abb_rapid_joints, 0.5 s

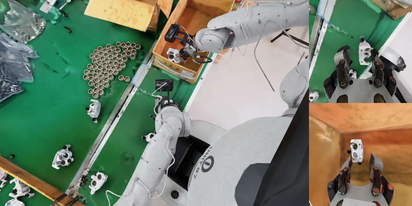R joints -59 -6 29 -111 -6 24 28, 357 -388 88, 45 4 -89, 8 -100 0, 52. L joints 43 -86 -5 -91 51 28 -62, 284 -145 84, 26 -37 -89, -82 -57 -1, 58. Camera 239 22 926, 11 -17 -98, -85 -53 0
T_ROB_R: MoveAbsJ [-59.3,-5.6,29.0,-111.4,-6.4,24.0,27.6], vmax, fine, tool0;
T_ROB_R: g_MoveTo 51.6;
T_ROB_L: MoveAbsJ [42.6,-86.1,-4.7,-91.4,51.2,28.3,-62.4], vmax, fine, tool0;
T_ROB_L: g_MoveTo 57.5;

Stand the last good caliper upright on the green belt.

T_ROB_R: MoveAbsJ [-57.0,-0.3,31.3,-116.8,-3.5,24.6,30.8], vmax, fine, tool0;
T_ROB_R: g_MoveTo 51.9;
T_ROB_L: MoveAbsJ [44.1,-87.5,-4.1,-87.1,51.2,26.8,-59.4], vmax, fine, tool0;
T_ROB_L: g_MoveTo 0.0;
